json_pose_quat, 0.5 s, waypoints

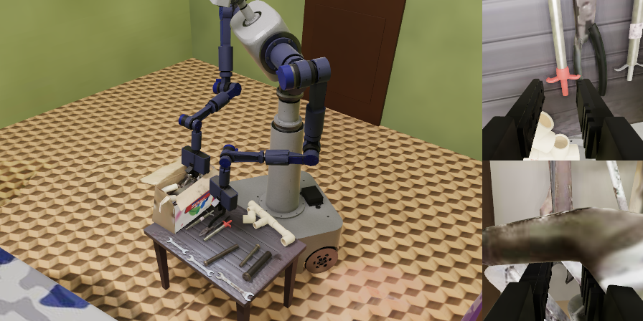R 441 35 170, 11 8 -99, 57 -82 0, 14. L 358 239 127, 5 -11 -99, 41 -90 12, 20. Base. Head 0 75. Camera 678 1683 1408, -23 -79 -56, -96 27 0
{"right": {"position": [0.441, 0.035, 0.170], "rotation": [0.020, -0.952, -0.299, -0.066], "gripper": 0.014}, "left": {"position": [0.358, 0.239, 0.127], "rotation": [0.058, 0.976, 0.211, 0.014], "gripper": 0.020}, "base": [0.000, 0.000, 0.000], "head": [-0.001, 1.308]}

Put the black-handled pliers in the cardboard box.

{"right": {"position": [0.442, 0.035, 0.167], "rotation": [0.020, -0.953, -0.296, -0.064], "gripper": 0.025}, "left": {"position": [0.372, 0.219, 0.067], "gripper": 0.021}, "head": [0.000, 1.306]}
